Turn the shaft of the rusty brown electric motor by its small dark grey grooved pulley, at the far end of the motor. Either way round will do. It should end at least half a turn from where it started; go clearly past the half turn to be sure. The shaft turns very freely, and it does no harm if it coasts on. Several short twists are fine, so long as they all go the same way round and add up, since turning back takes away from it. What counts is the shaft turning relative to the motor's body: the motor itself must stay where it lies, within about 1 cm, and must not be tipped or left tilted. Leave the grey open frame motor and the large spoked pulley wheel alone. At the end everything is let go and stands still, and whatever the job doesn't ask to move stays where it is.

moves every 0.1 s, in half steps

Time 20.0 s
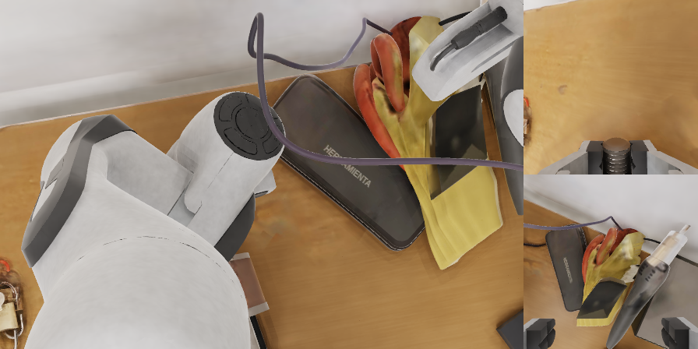C578 R553652309502600498582499557078e617564216 L467709277466593487588536532019e489569214

L507506488525500435500
L509506489525500432500
L511508493527500434500
L511508499527500434500
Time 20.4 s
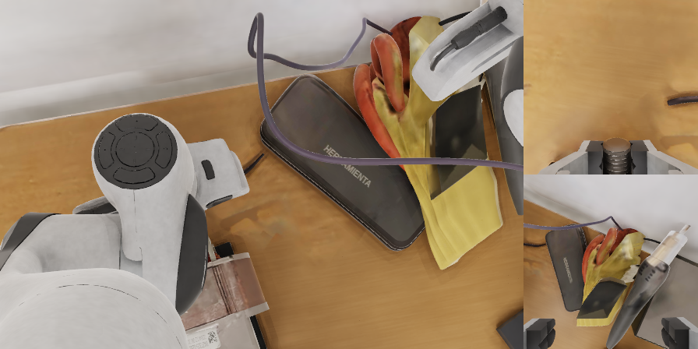C578 R553652309502600498582499557078e617564216 L468709277500600498594501534019e482569209

L512504502528500435500
L513502506528498435500
L512500507530498436500
L511498512528498435500
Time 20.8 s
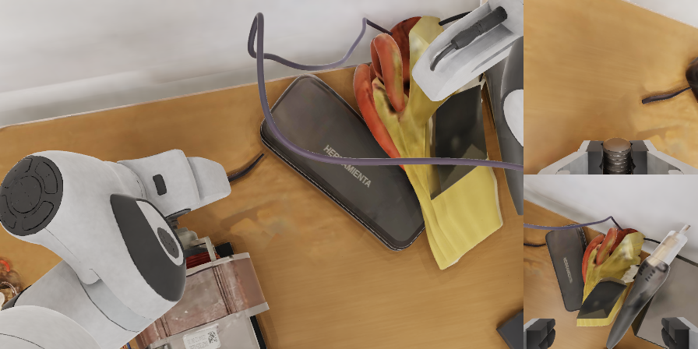C578 R553652309502600498582499557078e617564216 L469709278531594510589467533019e469572202

L509496511525500435500
L507496511525500435500
L507494511526498438500
L504494511524498440500
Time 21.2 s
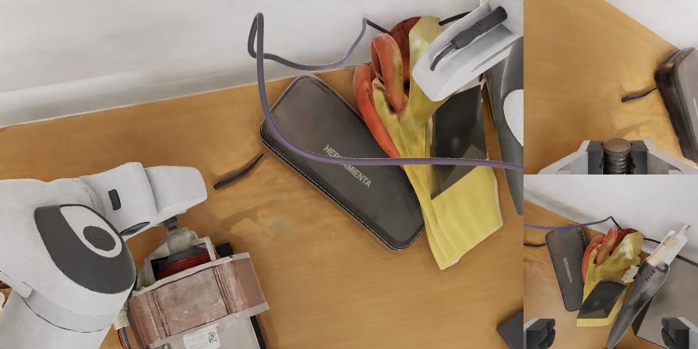C578 R553652309502600498582499557078e617564216 L469709278557580519575440528019e453580194

L502494510525498445500
L501494508522496448500
L502494504520496457500
L500494500518496460500
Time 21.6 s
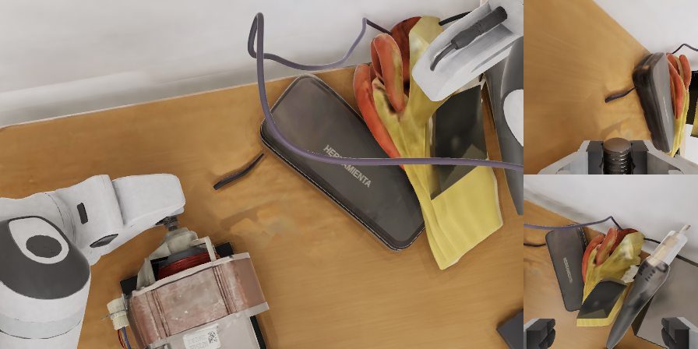C578 R553652309502600498582499557078e617564216 L470709278574563524559422522019e442589187

L500494500515496473500
L500494500510496482500
L500496500506496490500
L498496499505496494500
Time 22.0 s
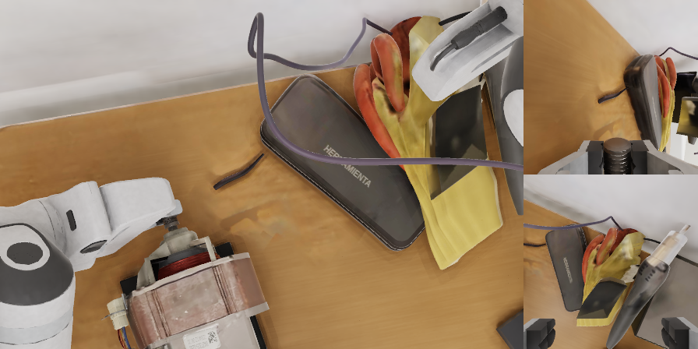C578 R553652309502600498582499557078e617564216 L470708278578556527553417520019e439593184

L498496499504496495500
L498496499504498495500
L498496499
L498496499
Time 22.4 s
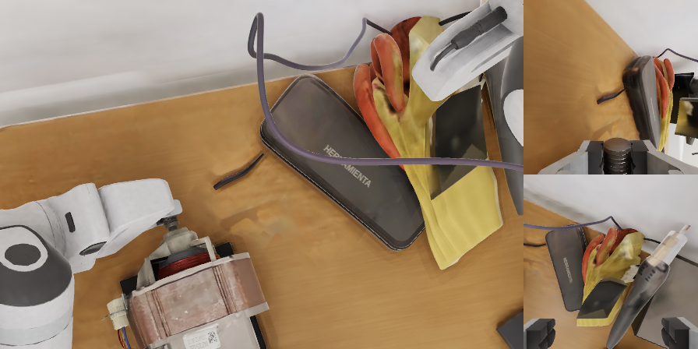C578 R553652309502600498582499557078e617564216 L470708278579555528551416519019e438594183

L498496499
L498496499
L498496499
L498496499
L498496499
L498496499499500502524
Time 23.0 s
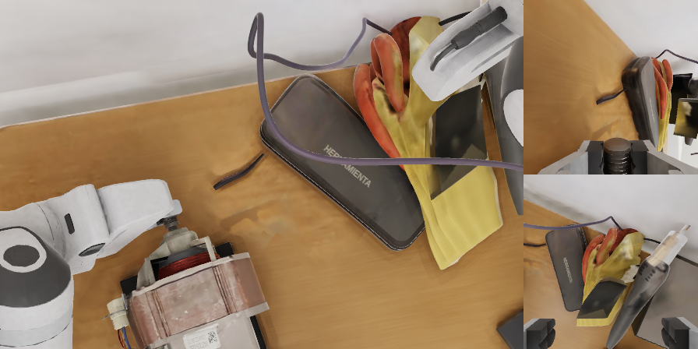C578 R553652309502600498582499557078e617564216 L470708278579554529550416519022e438594183

L498496499499500502524
L498498499500500503516
L501504498
L504506498
